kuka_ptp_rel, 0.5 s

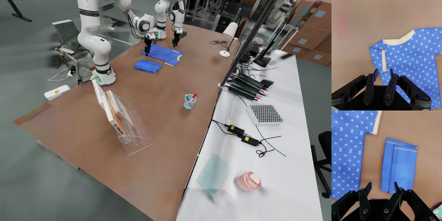R joints 91 14 -17 -131 2 137 56, 152 -59 90, 2 -15 -99, 28 -95 15, 75. L joints 1 -2 -38 -156 -4 153 -22, 318 299 85, -2 0 -100, -18 -98 0, 40. Camera 857 -1154 869, -20 55 -81, 89 45 9

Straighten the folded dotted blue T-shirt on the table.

R: PTP_REL {A1 1.08, A2 -0.99, A3 0.15, A4 -2.23, A5 -0.04, A6 1.22, A7 4.37}
R: GRIP(75.0)
L: PTP_REL {A1 0.15, A2 0.67, A3 -0.37, A4 -0.55, A5 1.04, A6 1.26, A7 -3.77}
L: GRIP(40.0)
